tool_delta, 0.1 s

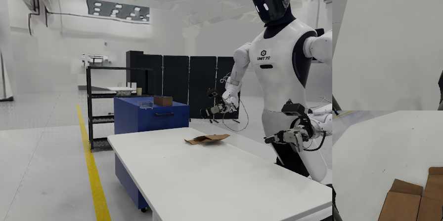R 247 205 1211, -66 8 -75, -65 43 62, 116. L 399 236 742, -89 22 -40, -37 17 91, 116. Camera 377, 0 16 99, 100 -1 0

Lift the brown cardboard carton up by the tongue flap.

R457463451498487526500
